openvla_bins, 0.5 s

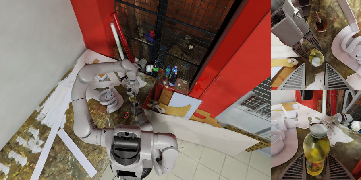R -20 100 1522, -26 -42 87, 93 -35 10, 53. L -22 28 1403, 0 47 88, -96 -25 13, 49. Camera 1529, 1 -47 -88

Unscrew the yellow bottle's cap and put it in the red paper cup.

128 128 128 128 128 128 98 128 140 154 129 128 128 88
